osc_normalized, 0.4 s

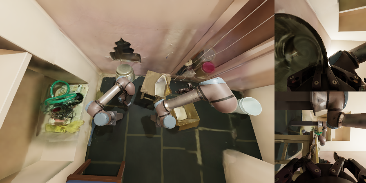R 341 -474 212, 4 100 0, 1 0 100, 88. L 479 187 97, 42 0 91, -90 14 41, 7. Camera 71 -22 1146, 25 2 -97, 4 -100 -1

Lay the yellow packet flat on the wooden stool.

[0.000, 0.000, 0.000, 0.000, 0.000, 0.000, -1.00, 0.208, 0.003, 0.129, 0.011, -0.082, -0.014, 1.00]
